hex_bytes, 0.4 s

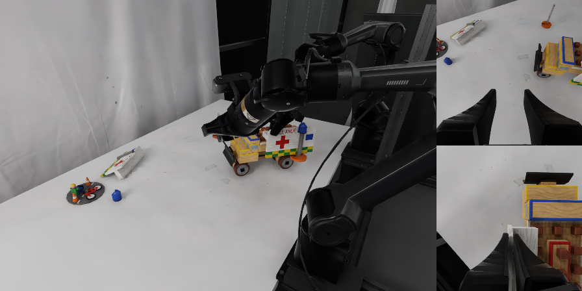R 162 321 700, -36 92 -11, -26 2 97, 5. L 23 258 542, -32 68 66, 90 -1 45, 35. Camera 497, 0 47 88, 100 0 0

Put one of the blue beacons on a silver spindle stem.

804838809800800800FFF800800800800800800A41
